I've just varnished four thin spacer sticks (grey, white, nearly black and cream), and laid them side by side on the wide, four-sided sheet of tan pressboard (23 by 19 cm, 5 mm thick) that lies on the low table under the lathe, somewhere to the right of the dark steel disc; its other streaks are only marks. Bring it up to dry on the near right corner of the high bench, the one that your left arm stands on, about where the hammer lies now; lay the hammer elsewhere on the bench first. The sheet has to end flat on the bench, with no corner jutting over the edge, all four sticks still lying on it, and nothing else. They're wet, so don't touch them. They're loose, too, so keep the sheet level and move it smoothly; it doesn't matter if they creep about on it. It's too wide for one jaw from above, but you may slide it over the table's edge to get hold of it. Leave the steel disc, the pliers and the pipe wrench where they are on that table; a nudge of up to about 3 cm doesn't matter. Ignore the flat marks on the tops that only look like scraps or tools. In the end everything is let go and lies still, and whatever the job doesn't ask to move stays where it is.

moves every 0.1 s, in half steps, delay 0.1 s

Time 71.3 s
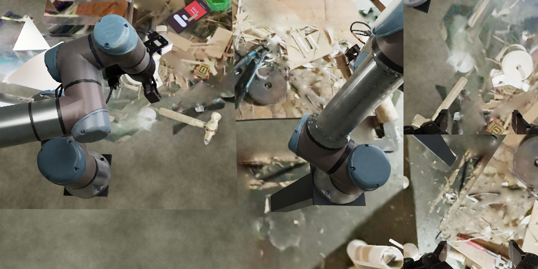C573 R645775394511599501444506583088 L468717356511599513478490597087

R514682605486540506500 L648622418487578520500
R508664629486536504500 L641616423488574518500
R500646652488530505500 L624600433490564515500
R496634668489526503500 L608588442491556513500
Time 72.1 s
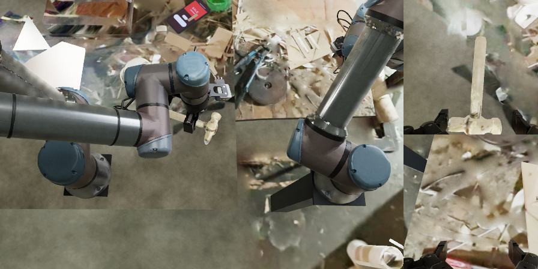C573 R647812425506599488469513594088 L497740341501600501531499595087

R493562598495512502500 L515510492499506502500
R494548574496508503500 L509504496
R495530547 L505502498
R497520528
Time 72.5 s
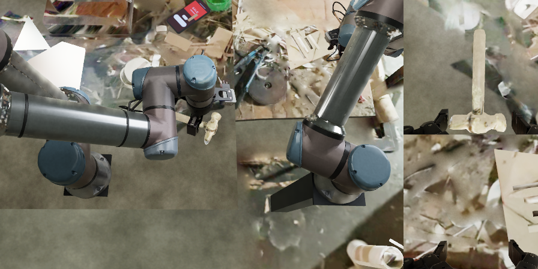C573 R646820439504599485474515595088 L499742340500600500534500594087

R499510515
R499506506
R498504504
hold
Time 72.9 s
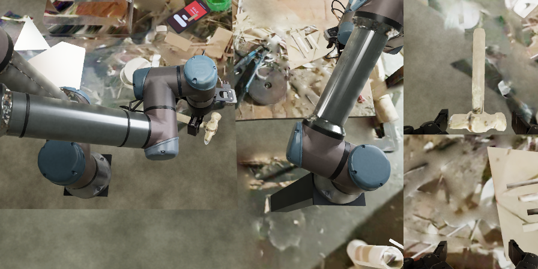C573 R646822441504599485475515596088 L500742340500600500535500594087

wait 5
R500500504 L499512502
R499502511 L499524502
R494506524 L499556502500498500478
R491508538 L499582502500498500478
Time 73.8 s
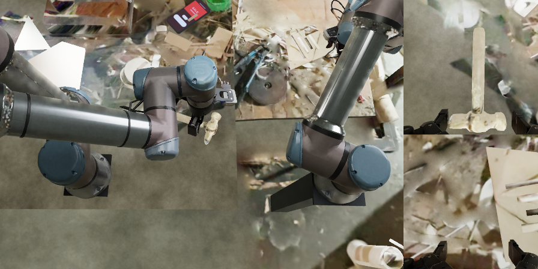C573 R646822442503599485475516596088 L500743340500600500535500594087

R485514558 L499594502500496500464
R478518575 L499596502500496500464
R473522592 L499578502500498500476
R469526604 L497560501500498500483
